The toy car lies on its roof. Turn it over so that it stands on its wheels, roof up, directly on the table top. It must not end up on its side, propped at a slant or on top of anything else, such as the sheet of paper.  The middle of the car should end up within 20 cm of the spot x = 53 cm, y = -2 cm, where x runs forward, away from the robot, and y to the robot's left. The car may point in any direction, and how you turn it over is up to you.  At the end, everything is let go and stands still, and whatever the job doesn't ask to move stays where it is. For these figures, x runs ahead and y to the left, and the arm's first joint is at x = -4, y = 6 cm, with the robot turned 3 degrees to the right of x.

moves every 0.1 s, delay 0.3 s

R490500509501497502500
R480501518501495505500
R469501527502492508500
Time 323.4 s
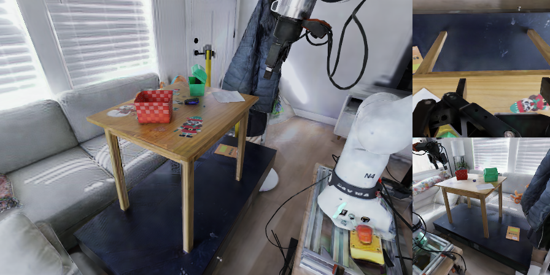C531 R552548421484598511446500416087e658499344

R464502533502490509500
R463503532501489509500
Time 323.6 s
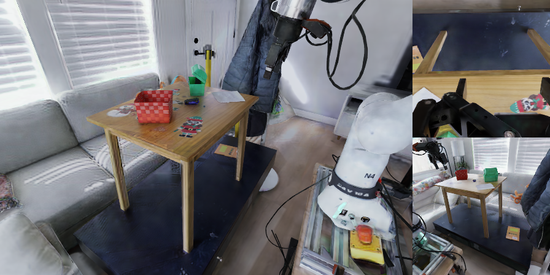C531 R551548421484598511446501416087e658498344

R462502532501488509500
R460501533501488509500
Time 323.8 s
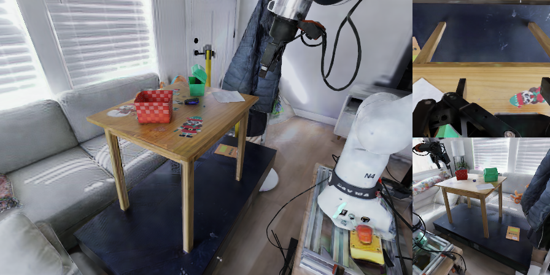C531 R547548425479597512449500414087e657497346

R457500533501488510500
R467499525501491507500
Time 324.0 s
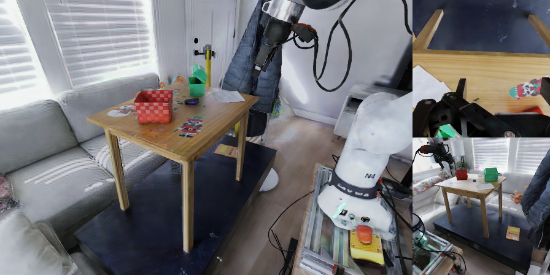C531 R542549430475596513453499412087e655494349

R467501525501491507500
R465501526501490508500
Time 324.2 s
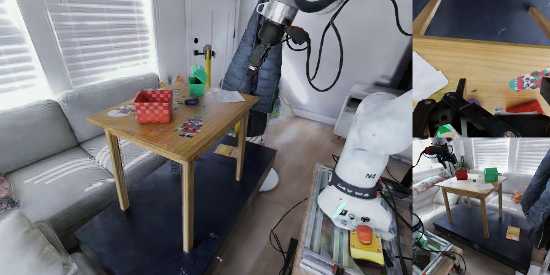C531 R537550435470595512458498409087e652492353

R460502530501489510500
R469501524501491508500
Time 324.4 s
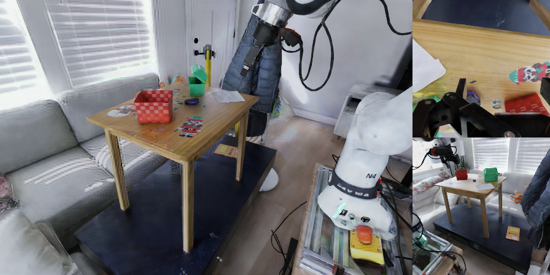C531 R532551439466593512462498408087e650489357

R468504525501491508500
R465506526502490508500
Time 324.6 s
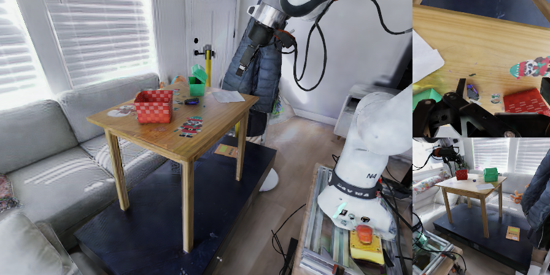C531 R528551442462592511466497406087e647488361

R460507530502489510500
R468506524502492507500
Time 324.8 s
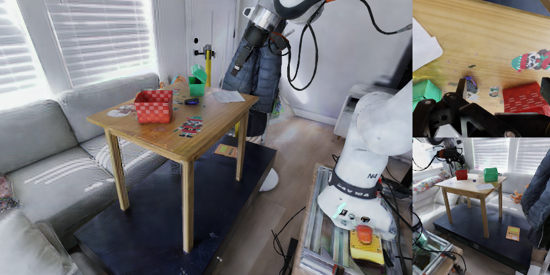C531 R524552446459590510470497405087e644486365

R467510525502492507500
R465513525503491508500
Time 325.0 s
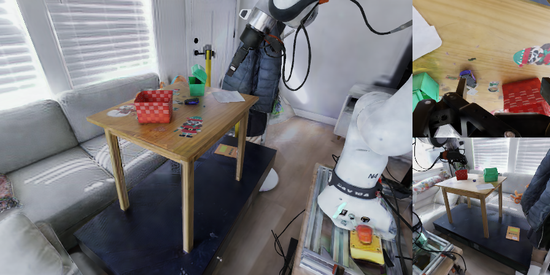C531 R520553449455589509474496403087e642485368

R461516527503489510500
R470512522503492507500
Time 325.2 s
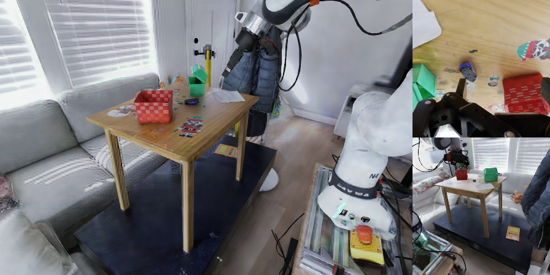C531 R515555452451587508478496403087e638484372

R471517521503492507500
R472518518503492507500
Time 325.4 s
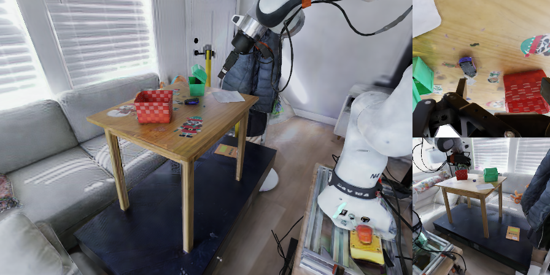C531 R511557455447585506482496402087e635483376

R472519517503491508500
R476519517504493507500
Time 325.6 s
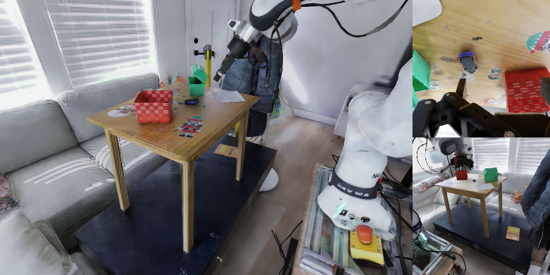C531 R507561458444583505486496401087e631482380

R482511515504495505500
R485509511503496504500
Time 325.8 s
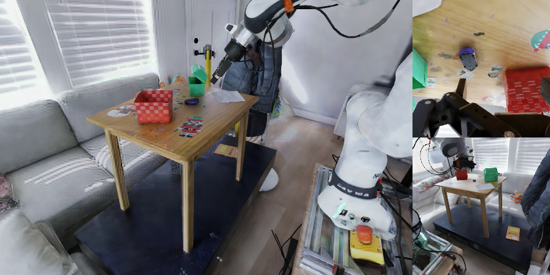C531 R503564459441581503491496401087e627482383

R487507509503496504500
R489507508503496504500
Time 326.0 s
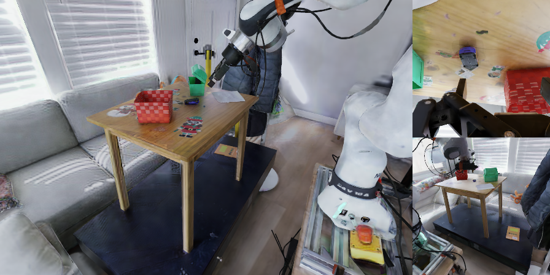C531 R500567461439579501494497400087e624482385

R491507508503497504500
R491506507503497504500
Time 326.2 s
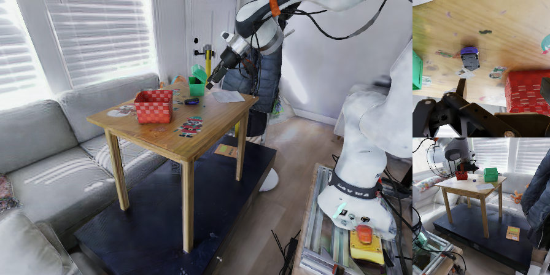C531 R499569462438578500496497400087e621481386

R491506507503498504500
R492505507503498503500
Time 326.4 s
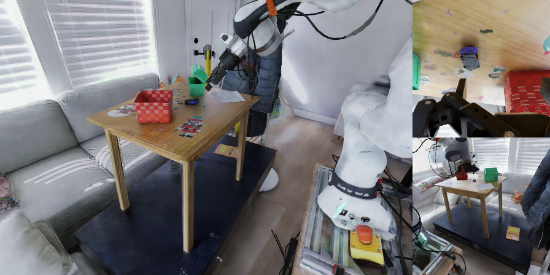C531 R497571462437577500498498400087e619481387

R492505507503498503500
R493503507502498502500
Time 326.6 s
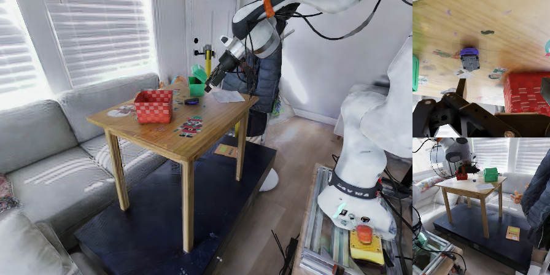C531 R497572462436576499499498400087e618482387

R495500506502499502500
R496498506
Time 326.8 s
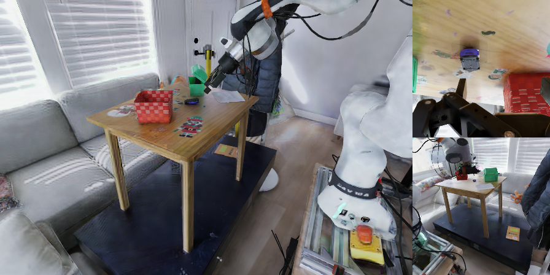C531 R496573462435576499500498400087e617482388

R496496505
R497496505
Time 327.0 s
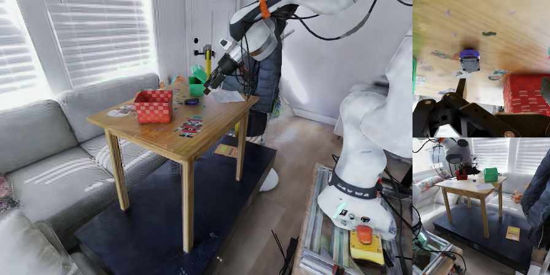C531 R495574462434575499501499400087e615482388

R497496505
R498497504
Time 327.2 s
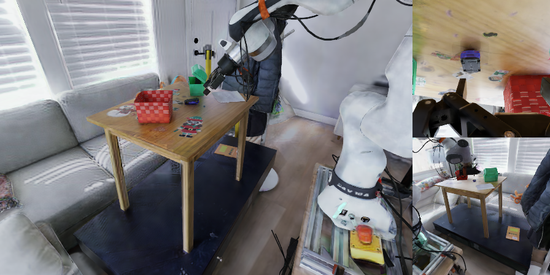C531 R495575463434575499501499400087e615482388

R498499503
hold
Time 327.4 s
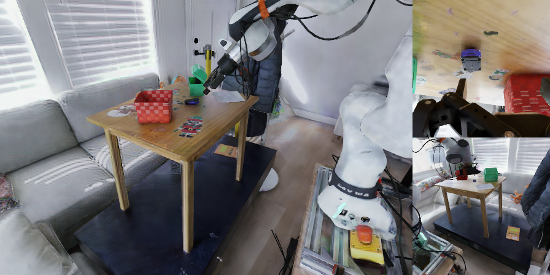C531 R495574463434575499501499400087e615482388

hold
hold
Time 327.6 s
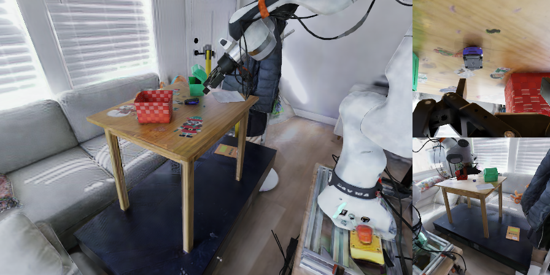C531 R495574464433575499501500400087e615482388

hold
hold
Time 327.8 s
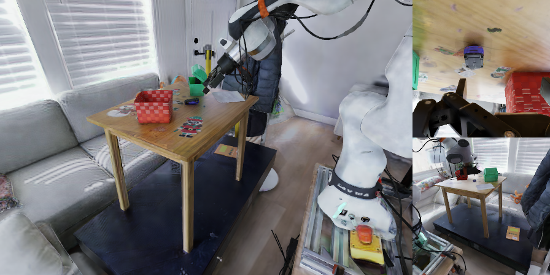C531 R494574464433574499501500400087e614482388

hold
hold
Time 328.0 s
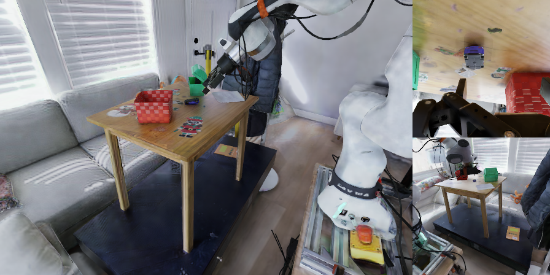C531 R494574464433575499501500400087e614482388

R496506508500499500481
R491513516500499500481
R486524522500498500483
R481534524500497498493
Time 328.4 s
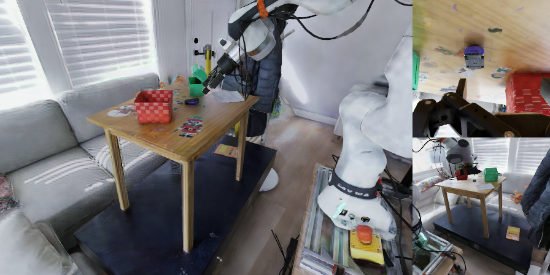C531 R494574464433574500501500400086e614482389

R483529519500497498500
R483529514501497497500
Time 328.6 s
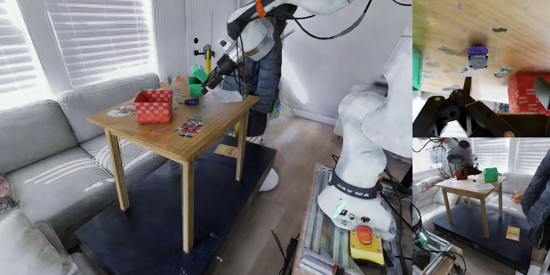C531 R493575466432573500501500400071e611482389

R484527510500497497500
R488523506
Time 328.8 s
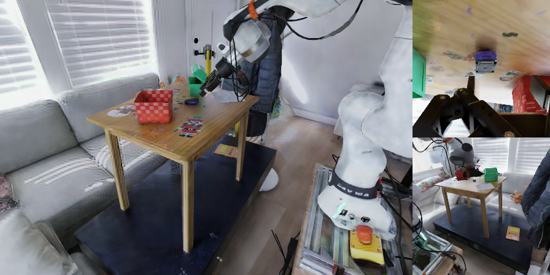C531 R492579469432573499502500400068e604483388

R492520505
R496514504
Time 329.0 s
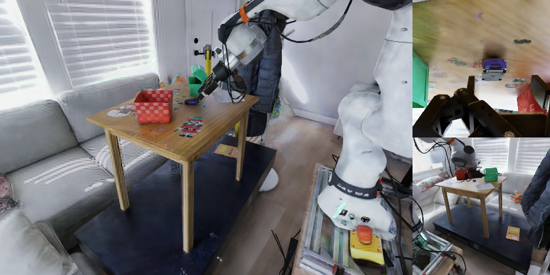C531 R489583471432574499503501400068e596484388

R498509503
R500505501498499501479
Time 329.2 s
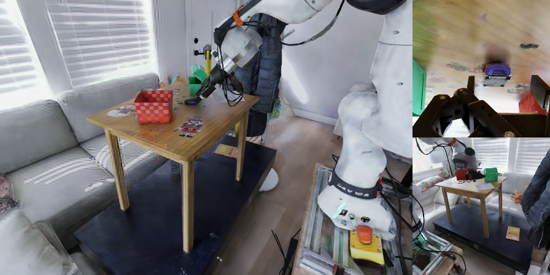C531 R487586472433574499503502400068e591485387

R500502500498499501479
R501501499498499501482
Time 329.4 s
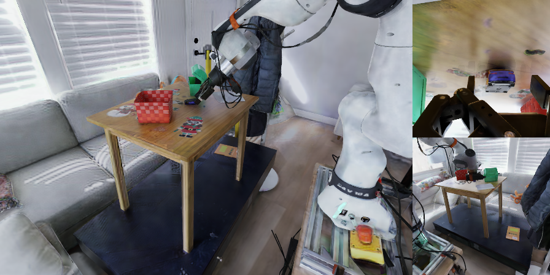C531 R486589472434575499503502400068e588486387

R501501498498499501492
R501501498
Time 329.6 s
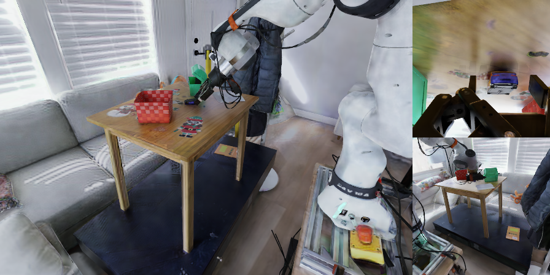C531 R486589473434575500503502400060e587487387

R501501498
R501501498
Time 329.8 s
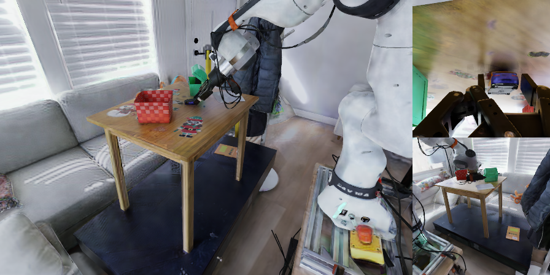C531 R486589473434575500503502400047e587487387

hold
hold
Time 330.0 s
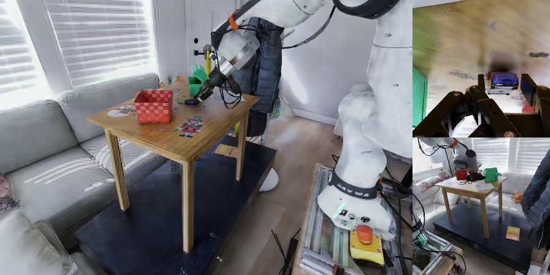C531 R486589473433575499504502400047e587487387

hold
hold
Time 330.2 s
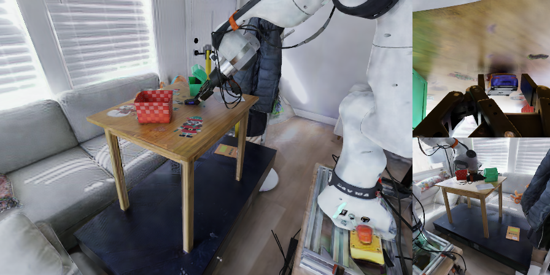C531 R487590473433574498504501400047e587487387

R500499500500500500460
R500499500500500500460
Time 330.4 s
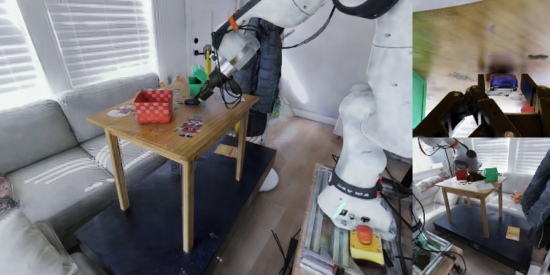C531 R486590473433574498504501400047e587487388

R500499500500500500460
R501500500500500500466
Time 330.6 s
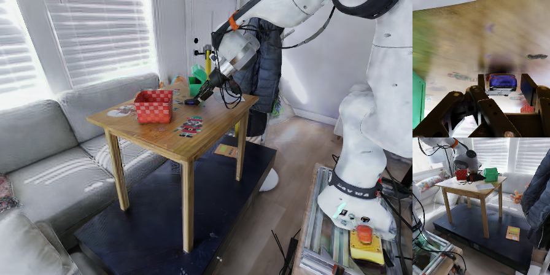C531 R486590472433574498504501400045e587487387

R501500500500500500468
R501500500500500500468
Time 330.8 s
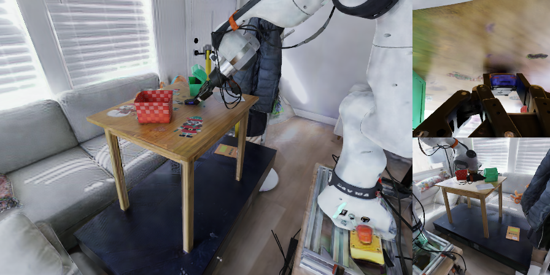C531 R486590472433574498504501400033e587487387

R501500500500500500468
hold
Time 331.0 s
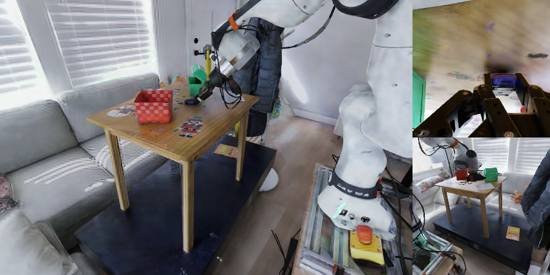C531 R486590473433574498504501400032e587487387

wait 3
R500491500
R500482500
R504459494
R508439489
R507445489
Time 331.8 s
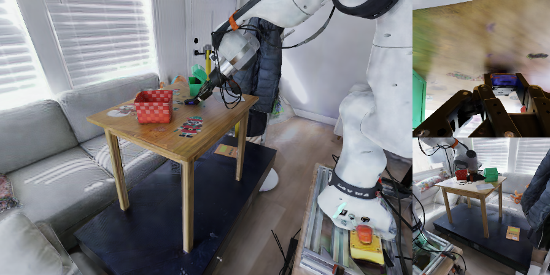C531 R486589473433574498504501400032e587487388

R505460489
R505482490
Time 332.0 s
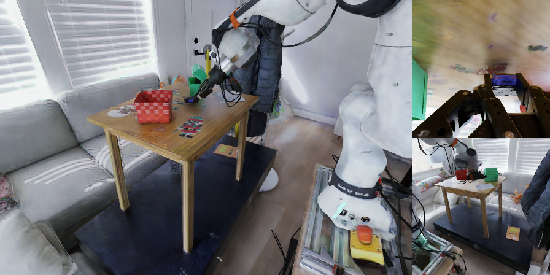C531 R486585473434575498505502400032e590486388

R506500492
R504506493499502497490
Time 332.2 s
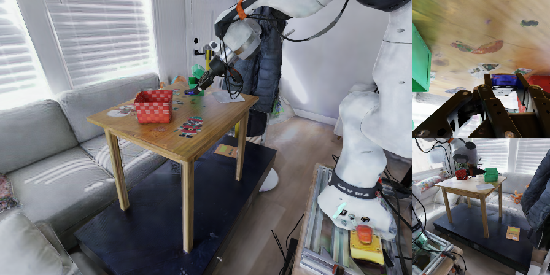C531 R487576472433574497506502400032e597484388

R502505495
R501501498
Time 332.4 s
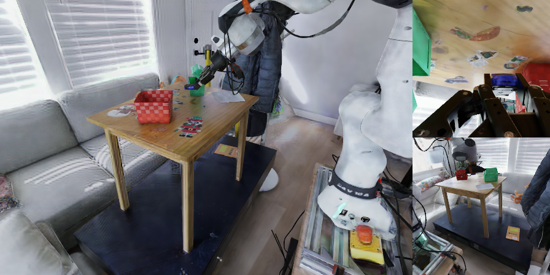C531 R487572471432573497506501400032e601483388

R501497501
R501496502
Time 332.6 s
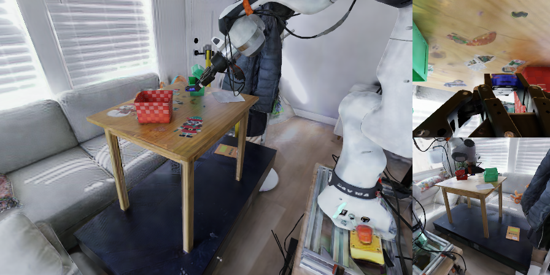C531 R488574470433574497505501400032e601483388

R501497502
R500498501
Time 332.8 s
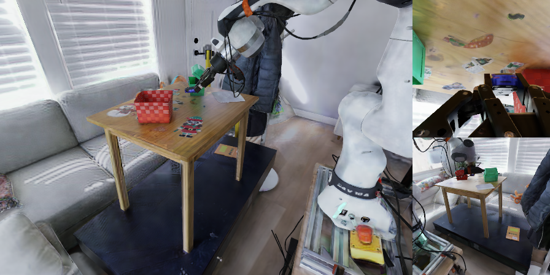C531 R488574469434575497505500400032e601483388

hold
hold
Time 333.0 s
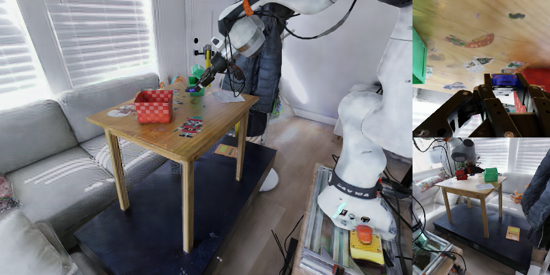C531 R488574470434575498504500400032e602483388

hold
hold
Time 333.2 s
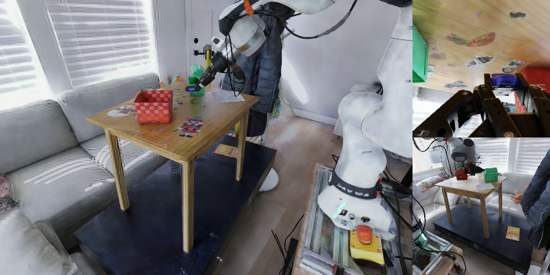C531 R488573470433575498504500400032e602483388

R501498497495503496490
R503495495490506493490
R504492491485509489490
R504487489482510488490
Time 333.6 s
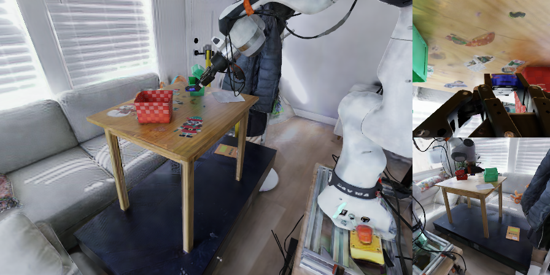C531 R488573470434575498504500400032e602483388

R505486489480512487490
R507488490480512486490
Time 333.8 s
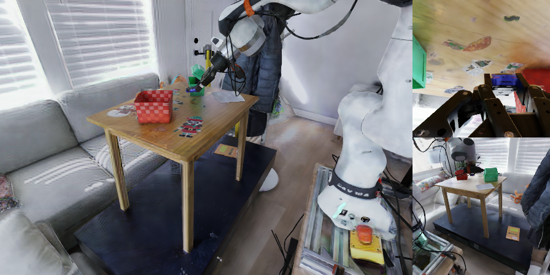C531 R489574469437577496500495400032e603483388

R508490491480513485490
R508492491480513484490
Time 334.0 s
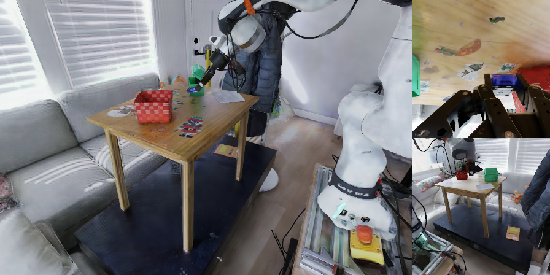C531 R489572466441581492495486401032e603483388

R508494492480513484490
R507497493480513483490
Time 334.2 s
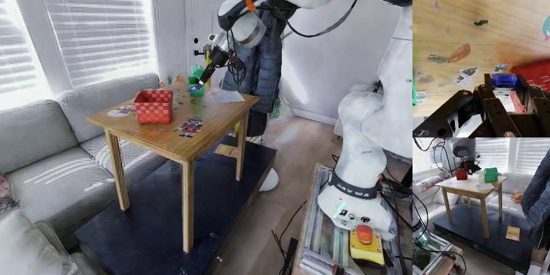C531 R491571464446583486488476404032e604483388

R506500494481513482490
R505501495481513482490
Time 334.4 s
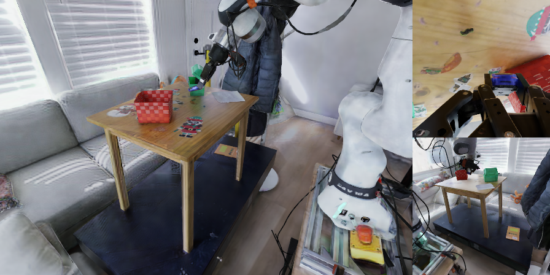C531 R492569461450584480481467408032e603483389

R504501495481513481490
R503501494481513482490
